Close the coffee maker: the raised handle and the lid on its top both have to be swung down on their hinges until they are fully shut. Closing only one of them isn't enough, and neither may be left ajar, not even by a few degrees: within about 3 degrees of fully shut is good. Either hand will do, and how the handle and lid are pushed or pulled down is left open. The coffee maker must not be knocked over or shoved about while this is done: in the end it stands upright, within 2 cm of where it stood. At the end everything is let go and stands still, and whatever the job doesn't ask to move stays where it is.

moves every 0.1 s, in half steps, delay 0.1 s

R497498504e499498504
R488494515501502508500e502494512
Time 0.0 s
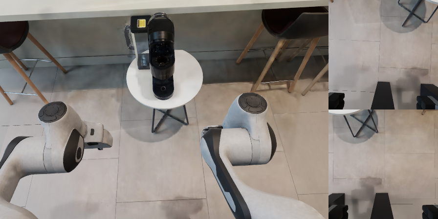C561 R551695320502600503600498504078e554612202 L424697315499600500600501505078e430611199

R475486533502502516500e504488529
R460478555505504527500e506480549
R447472582505504537500e509472574
R438468607506504545500e509464600
R432466632505506551500e510460626
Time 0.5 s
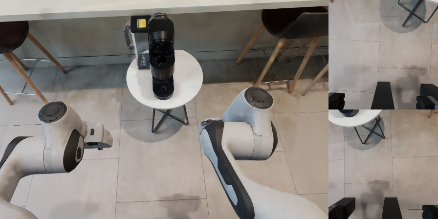C561 R546690325489599508599511500078e554611206 L424697315499600500600501505078e430611199

R432464652507510555500e507462646
R433462671509512558500e505466660
R439464686513514558500e502474668
R444466694515518556500e498484671
R451470701517520555500e494494673
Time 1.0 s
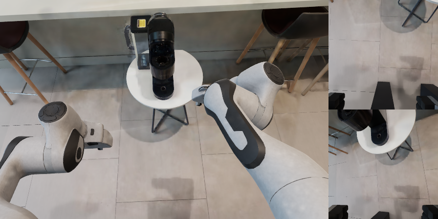C561 R533680351456588519589546494078e555606225 L424697315499600500600501505078e430611199

R459474702518522551500e490504670
R466482699518524547500e484516665
R475488694519524543500e481524659
R480496683519524539500e479532648
R486504670518524535500e478538636
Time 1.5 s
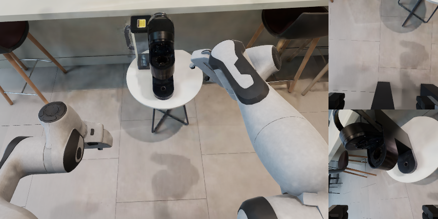C561 R527673384435566538567573489078e554607250 L424697315499600500600501505078e430611199

R490510654516524528500e478540622
R491512634515522522500e476540606
R491514614514520518500e478538588
R492512590512514514500e481532570
R495510566509510509500e485526551
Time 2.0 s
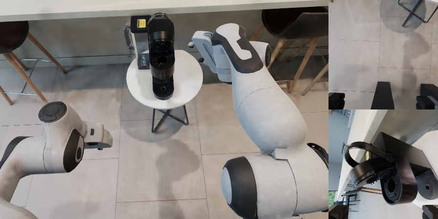C561 R525673407431549553551585487078e551612268 L424697315499600500600501505078e430611199

R499508542505506505500e490518533
R500506528504504501500
R500504518
R498506514
R496508514
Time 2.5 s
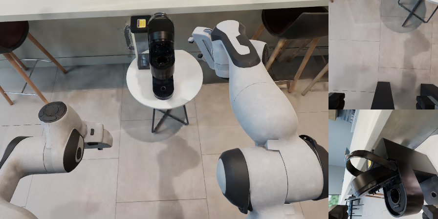C561 R525673412431546555548587487078e549614273 L424697315499600500600501505078e430611199

R496508512
R496508512
R499508510
R501504508
R501502504
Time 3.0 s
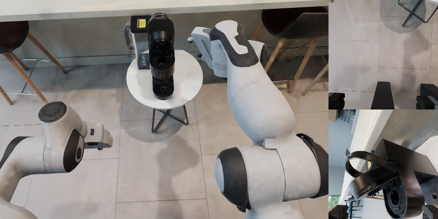C561 R525674413431546556548587487078e549615274 L424697315499600500600501505078e430611199

hold
hold
R501498496
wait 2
R491492521501500504460
R482484544501500508460
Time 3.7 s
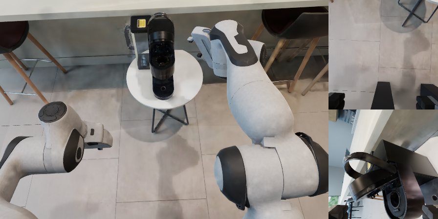C561 R525675414432546557548587488070e549615275 L424697315499600500600501505078e430611199

R473478569501500510460
R464480588498498512460
R463486586496498512482
R462488592496498514500
R462488594496498516500
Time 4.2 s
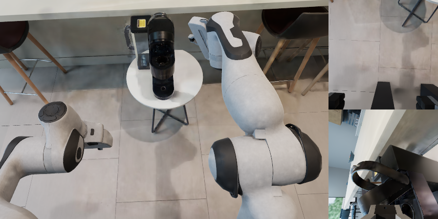C561 R521670425430542558545589490000e547620282 L424697315499600500600501505078e430611199

R461486596496498516500
R462488602496498516500
R462490604496498518500
R467492599496498516500
R467498599496498518500
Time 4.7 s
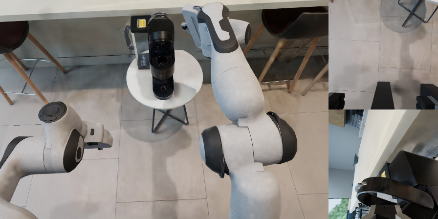C561 R514668440428537558539592490000e544631295 L424697315499600500600501505078e430611199

R471502601496498518500
R474510591496498516500
R479516584496498514500
R481520566497498510500
R483520554497498508500
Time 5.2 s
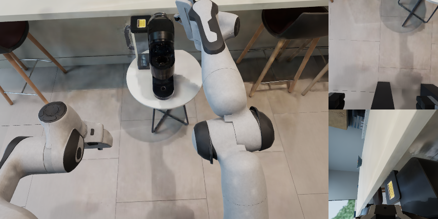C561 R507670455426532559532594490000e542650307 L424697315499600500600501505078e430611199

R483518538497498504500
R482514526
R484512514
R487510506
R493500495498494498500
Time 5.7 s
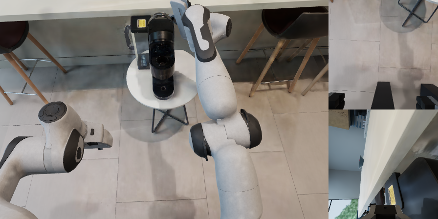C561 R501675461424529558530595491000e541665314 L424697315499600500600501505078e430611199

R496492485501492494500
R497486473507484491500
R495482461512476487500
R491482444516466486500
R487482430520460486500
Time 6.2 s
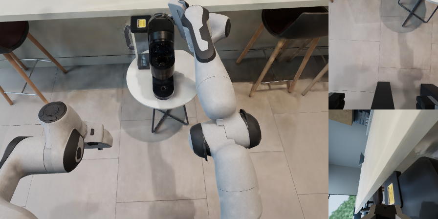C561 R500675460423529556535594499000e541664313 L424697315499600500600501505078e430611199

R487484418524460485500
R485490411526460483500
R486496405531466482500
R487504401533470482500
R489512400535472480500
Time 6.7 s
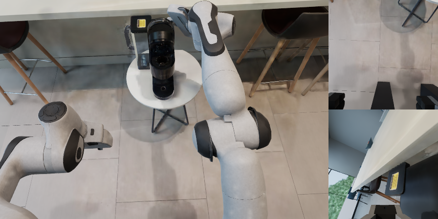C561 R499672451416529547544586526000e543652309 L424697315499600500600501505078e430611199

R489520396535472480500
R491528396537476481500
R493534398539480483500
R496538405542486485500
R500540409544490488500
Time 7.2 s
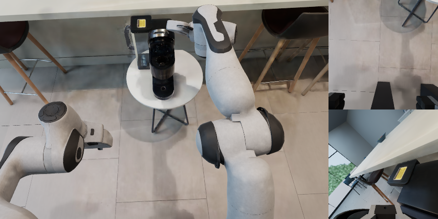C561 R499673440414526545549568555000e544639301 L424697315499600500600501505078e430611199

R501542415544494488500
R500550419544496486500
R502556424544498486500
R501560428544500484500
R503566432544502484500
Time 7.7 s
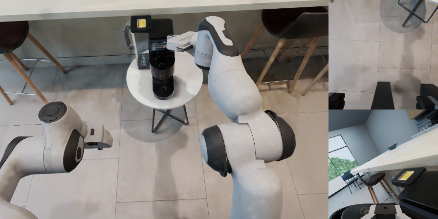C561 R499678431415516550551543574000e545631295 L424697315499600500600501505078e430611199

R502566438544504484500
R501564444544506484500
R503560448544506484500
R502542456530502488500
R501536462523500491500
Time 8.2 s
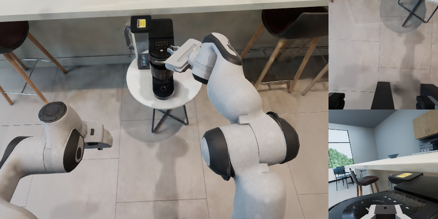C561 R500688426419508558558513580000e545629293 L424697315499600500600501505078e430611199

R500526468519498494500
R500526470519498496500
R500522472512498498500
R499522474506496501500
R499524478
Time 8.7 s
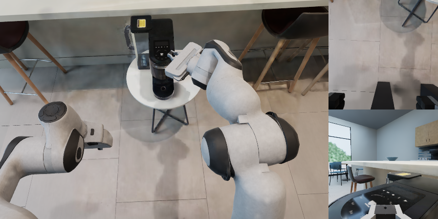C561 R500693424420505560560499580000e545629293 L424697315499600500600501505078e430611199

R501530478
R499536478
R499542478
R499544478
R499544478
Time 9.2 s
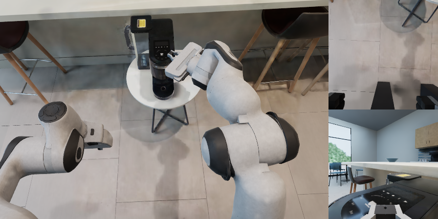C561 R500692424420503560560499580000e545629293 L424697315499600500600501505078e430611199

R499544478
R499544478
R499544478
R499544478
R499544478
R499544478
R499544478
R503520476491496491500
R508494473486496484500
R521470462479496473540
R535446452472496466540
R550430442470498468540
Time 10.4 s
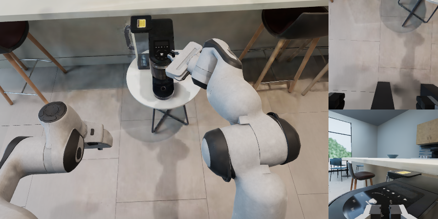C561 R501692423421511560560497580020e545627291 L424697315499600500600501505078e430611199

R557422433472498470540
R549442434477500477532
R536464440482500484519
R523486449485498488500
R514498455485498490500
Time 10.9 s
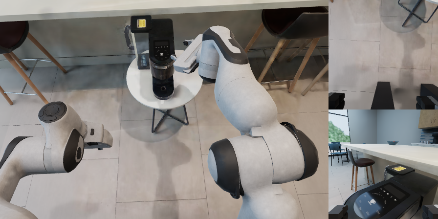C561 R510680418424530558560497580078e547619281 L424697315499600500600501505078e430611199

R513498461485498490500
R511496465487498492500
R508492467489498494500
R506492469490498497500
R504492470492498497500
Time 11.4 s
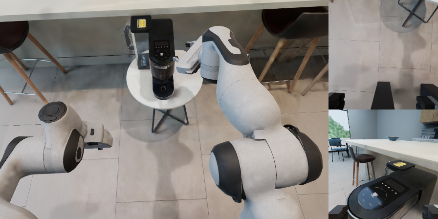C561 R512681416425535557560497580078e547618279 L424697315499600500600501505078e430611199

R502494472492498497500
R502494472492498497500
R502494472492498497500
R501492474494498497500
R501492480
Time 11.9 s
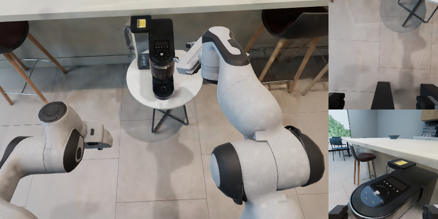C561 R512681414425536555559498581078e547617278 L424697315499600500600501505078e430611199

R502496488
hold
R499504504
R499506506
R499504508
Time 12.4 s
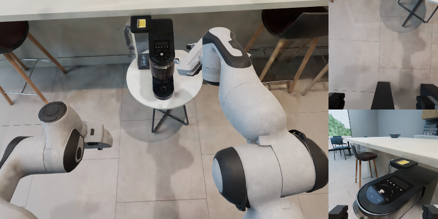C561 R512679411425538555559499581078e548616275 L424697315499600500600501505078e430611199

R499504508
R499504508
R499504508
R499504508
R499504508
R499504508
R499502508
R499500508
R499500508
R499498506
hold
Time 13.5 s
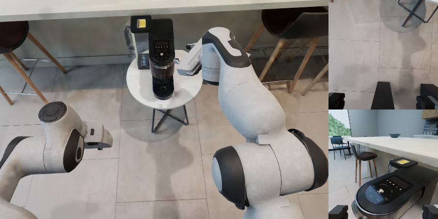C561 R512680412425538555559499581078e548616276 L424697315499600500600501505078e430611199

hold
hold
hold
hold
hold
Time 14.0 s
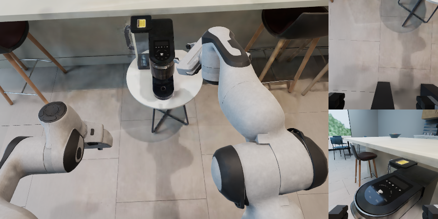C561 R512680412425538555559499581078e547616277 L424697315499600500600501505078e430611199

hold
hold
hold
hold
hold
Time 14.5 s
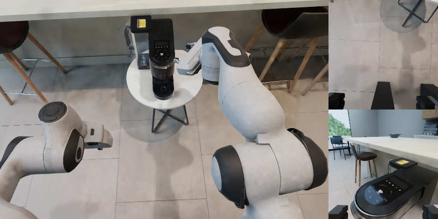C561 R512680412425538555559499581078e547616277 L424697315499600500600501505078e430611199

hold
hold
hold
hold
hold
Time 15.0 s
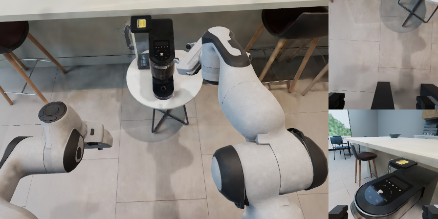C561 R512680412425538555559499581078e547616277 L424697315499600500600501505078e430611199

done
